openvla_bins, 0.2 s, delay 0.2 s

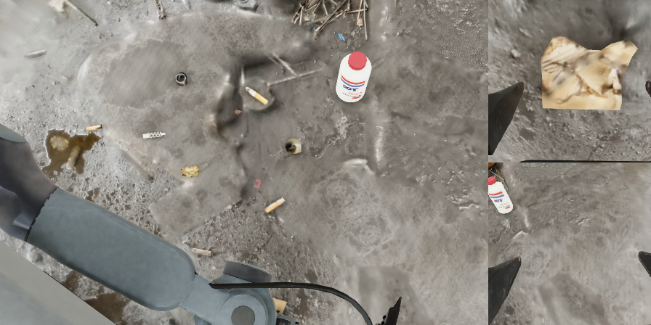R 245 195 851, 36 -55 76, 90 43 -12, 101. L 14 246 1060, 8 23 97, -95 -28 15, 101. Camera 1115, 0 -27 -96

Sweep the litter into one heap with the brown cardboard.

128 128 128 128 128 128 255 128 129 129 128 128 128 244
